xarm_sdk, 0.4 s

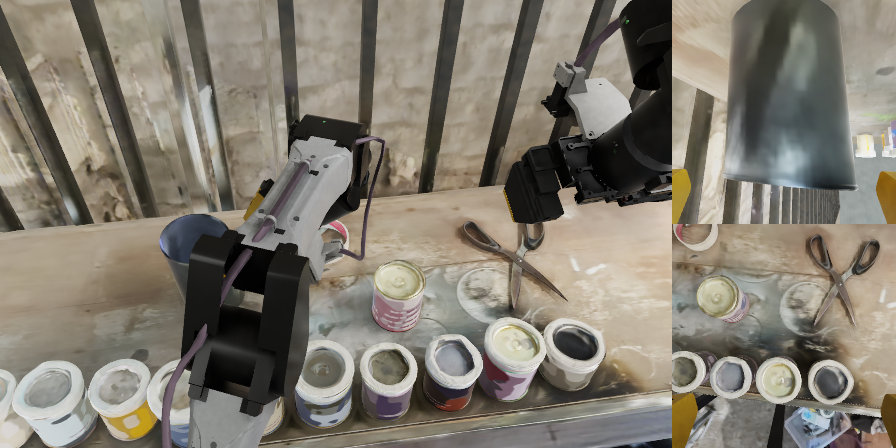R 271 -253 304, 47 1 -88, 0 -100 -2, 94. L 463 76 131, 34 67 -66, -90 44 -3, 93. Camera -73 84 679, 69 -18 -70, -26 -97 0
right.set_servo_cartesian([270.7, -253.3, 304.3, -178.9, -27.8, -0.7])
right.set_gripper_position(850)
left.set_servo_cartesian([463.5, 75.9, 131.2, -177.6, 48.8, -114.0])
left.set_gripper_position(845)

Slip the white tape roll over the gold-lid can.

right.set_servo_cartesian([270.7, -253.3, 304.4, -178.9, -27.8, -0.7])
left.set_servo_cartesian([460.7, 77.1, 140.5, -176.0, 48.7, -112.5])
left.set_gripper_position(850)
